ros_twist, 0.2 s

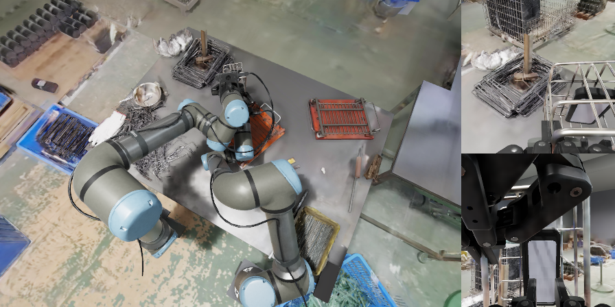R 666 179 283, 81 57 17, 57 -82 0, 20. L 630 216 327, 66 54 -53, 64 -77 2, 5. Camera 88 -125 1150, 32 18 -93, 50 -86 0

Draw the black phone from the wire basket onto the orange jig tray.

right_twist: {linear: {x: 0.002, y: 0.000, z: 0.000}, angular: {x: 0.01, y: -0.01, z: 0.00}}
right_gripper: {position: 0.020}
left_twist: {linear: {x: -0.001, y: 0.000, z: -0.004}, angular: {x: 0.03, y: -0.04, z: -0.01}}
left_gripper: {position: 0.000}
